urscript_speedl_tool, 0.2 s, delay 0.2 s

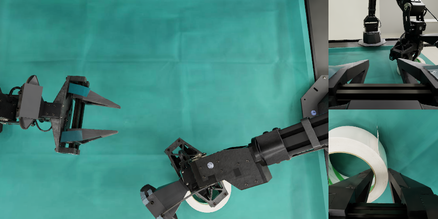R 86 736 13, 1 100 1, -65 0 76, 19. L -84 609 114, 100 1 -8, -8 1 -100, 45. Camera 780, 3 98 21, 100 -3 0

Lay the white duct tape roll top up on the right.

speedl(in_tool([0.001, -0.006, 0.004, 0.03, -0.01, -0.03]), a=5) # right
rq_move(76) # right
speedl(in_tool([0.000, 0.000, 0.000, 0.00, 0.00, 0.00]), a=5) # left
rq_move(75) # left
